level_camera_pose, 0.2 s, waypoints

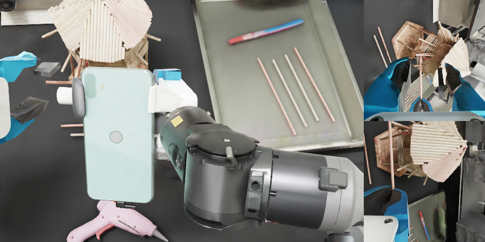R 25 521 296, -17 69 71, -3 -72 69, 3. L -138 492 271, 28 66 70, -3 -72 69, 28. Camera 697, 10 90 42, 99 -11 0
R506630324483569571497428569003 L466623318528566570497428569028

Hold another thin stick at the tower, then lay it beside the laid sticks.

R505628326482567572497426567000 L468627324527566570496428570028
